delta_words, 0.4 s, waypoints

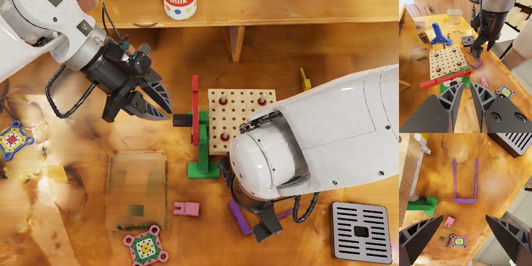R 74 661 156, -6 100 -3, 43 0 -90, 89. L -61 565 299, 63 74 -23, -33 -2 -94, 22. Camera 784, 0 91 42, 100 0 0

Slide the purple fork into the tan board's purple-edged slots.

R right 1 down 49 near 1 tipaway 0 open 1 L open 1
